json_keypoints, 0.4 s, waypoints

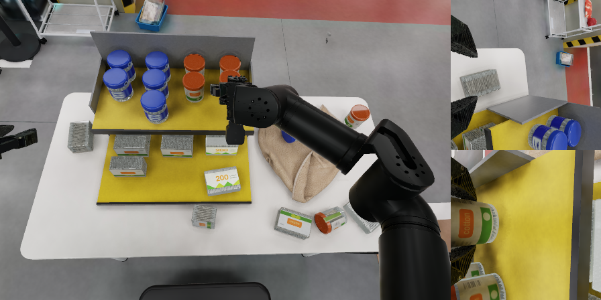R 702 -68 194, 71 2 -70, -2 100 0, 60. L 513 472 237, 72 -9 -69, -13 -99 -1, 55. Camera 149 -2 866, 44 -6 -89, -2 -100 6
{"right": {"points": [616.0, -69.6, 277.6, 702.4, -107.7, 193.5, 700.8, -27.4, 193.8]}, "left": {"points": [427.0, 483.3, 319.8, 508.1, 435.0, 236.8, 518.1, 509.1, 237.2]}}

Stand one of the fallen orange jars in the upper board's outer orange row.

{"right": {"points": [618.8, -70.7, 262.1, 705.0, -87.9, 178.1, 703.9, -47.8, 178.3]}, "left": {"points": [427.0, 483.3, 319.9, 508.1, 435.0, 236.9, 518.1, 509.1, 237.3]}}
